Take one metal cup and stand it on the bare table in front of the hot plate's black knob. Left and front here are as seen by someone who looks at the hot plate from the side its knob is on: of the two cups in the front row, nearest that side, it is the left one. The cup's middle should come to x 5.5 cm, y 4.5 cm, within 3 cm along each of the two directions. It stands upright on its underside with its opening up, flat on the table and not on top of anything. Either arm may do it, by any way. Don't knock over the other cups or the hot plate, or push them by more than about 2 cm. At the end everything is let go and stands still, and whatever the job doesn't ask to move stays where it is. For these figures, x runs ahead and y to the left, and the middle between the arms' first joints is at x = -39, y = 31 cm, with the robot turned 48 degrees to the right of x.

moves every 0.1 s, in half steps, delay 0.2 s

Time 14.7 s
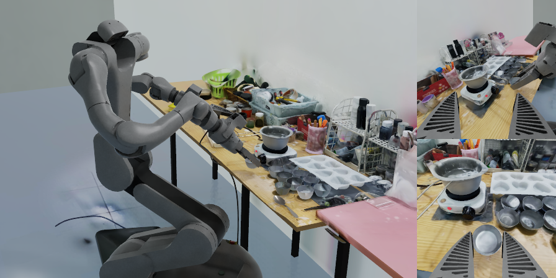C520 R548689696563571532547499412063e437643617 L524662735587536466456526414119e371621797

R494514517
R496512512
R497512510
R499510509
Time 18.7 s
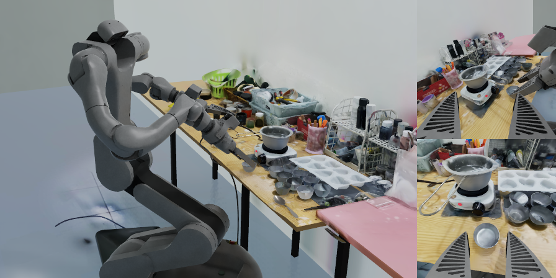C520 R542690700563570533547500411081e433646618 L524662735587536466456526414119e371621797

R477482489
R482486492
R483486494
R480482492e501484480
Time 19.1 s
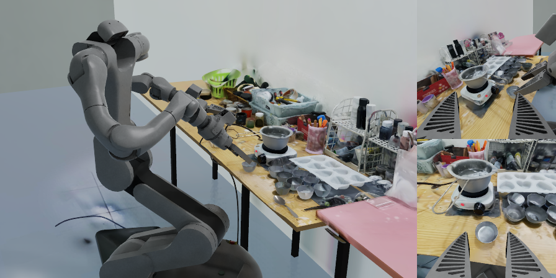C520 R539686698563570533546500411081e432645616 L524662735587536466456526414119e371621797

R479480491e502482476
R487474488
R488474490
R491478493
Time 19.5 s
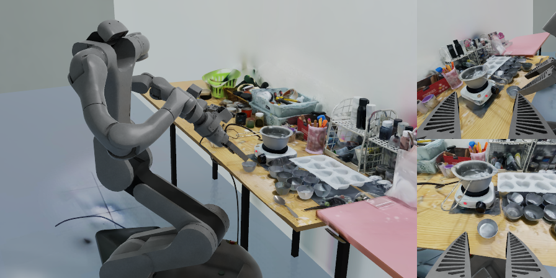C520 R535683697562571533547500412081e432643613 L524662735587536466456526414119e371621797

R494490496
R497496497e504488488
Re505490490
R500496500
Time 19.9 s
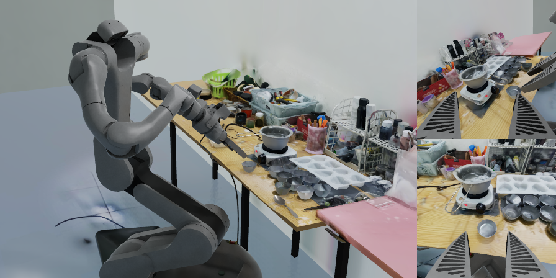C520 R533680696563571533547500412081e432642612 L524662735587536466456526414119e371621797

hold
hold
hold
hold
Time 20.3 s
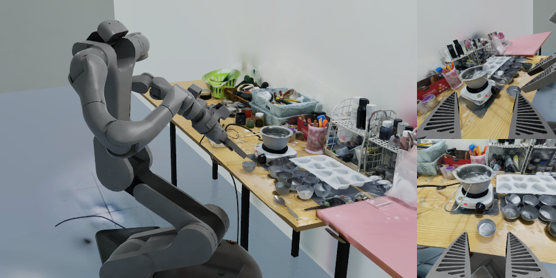C520 R533680696563571533547500412081e432641610 L524662735587536466456526414119e371621797

hold
hold
hold
hold
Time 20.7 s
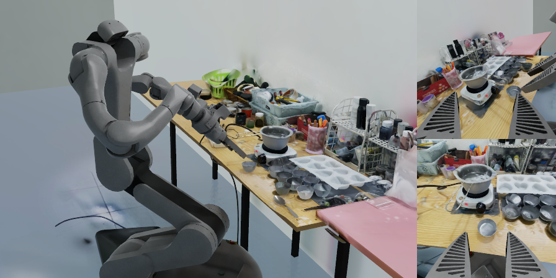C520 R533680696562571533547500412081e432641610 L524662735587536466456526414119e371621797

hold
hold
hold
hold
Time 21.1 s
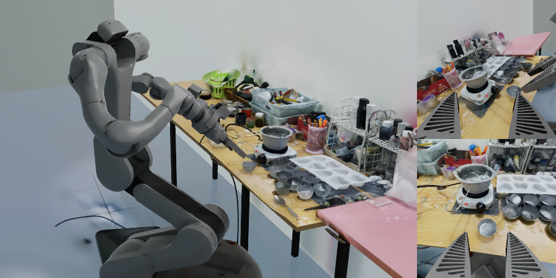C520 R533679696562571533547500412081e432641610 L524662735587536466456526414119e371621797

hold
hold
hold
hold
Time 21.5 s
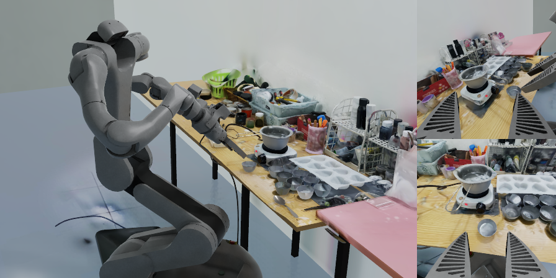C520 R533679696562571533547500412081e432641610 L524662735587536466456526414119e371621797

done
